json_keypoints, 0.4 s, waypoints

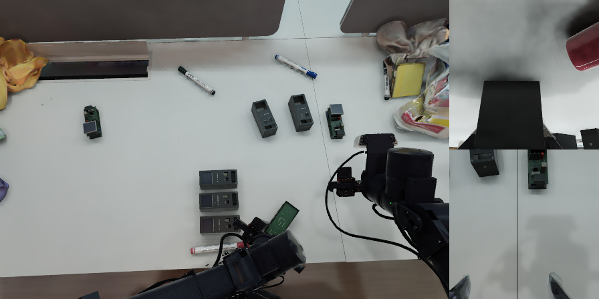R 344 -300 141, 57 1 -82, 1 -100 0, 56. L 236 -128 37, 44 -36 -82, 63 78 0, 39. Camera 158 -3 756, 38 -2 -93, -3 -100 1
{"right": {"points": [276.0, -300.7, 240.0, 344.0, -261.7, 141.4, 344.7, -338.1, 141.3]}, "left": {"points": [182.7, -84.9, 135.7, 254.6, -105.0, 37.2, 217.4, -151.1, 37.3]}}

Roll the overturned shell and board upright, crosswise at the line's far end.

{"right": {"points": [275.5, -299.8, 239.7, 344.1, -261.1, 141.2, 345.0, -338.4, 141.8]}, "left": {"points": [183.5, -83.9, 165.8, 242.2, -118.8, 66.7, 229.8, -134.5, 66.8]}}
